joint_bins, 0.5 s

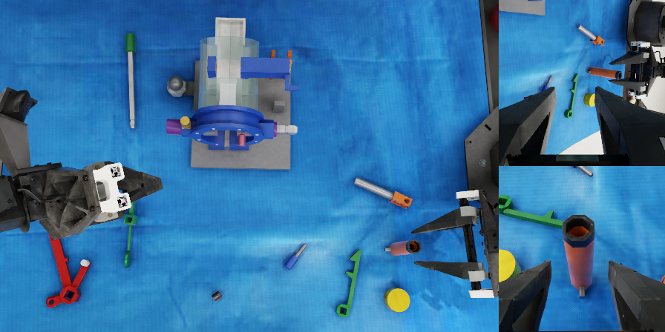R joints 84 1 78 86 -59 -11, -131 -280 64, -6 87 -49, 100 6 -2, 37. L joints -33 -17 37 -121 -51 14, -72 105 247, 32 -74 -59, 4 -61 79, 22. Camera -168 -2 809, 21 -2 -98, 1 -100 2

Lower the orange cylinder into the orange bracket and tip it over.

110 140 127 103 129 141 170 128 128 128 128 128 128 97
